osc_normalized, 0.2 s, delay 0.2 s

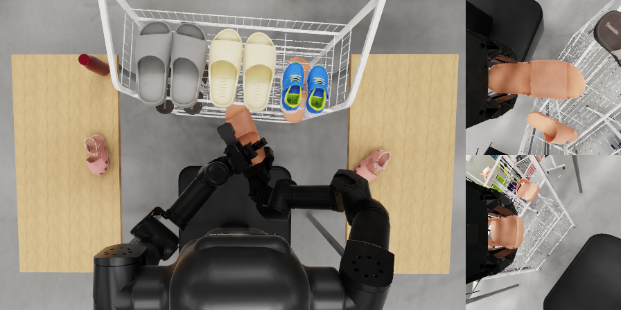R 238 -75 -200, 60 3 -80, -46 83 -31, 75. L 258 -61 -190, 16 -25 -95, 47 -83 30, 82. Camera 301 7 1109, -6 1 -100, 1 -100 -1

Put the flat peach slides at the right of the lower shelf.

[0.001, 0.000, 0.000, 0.000, 0.000, 0.000, -0.41, -0.002, -0.006, 0.002, -0.002, -0.001, -0.004, -1.00]
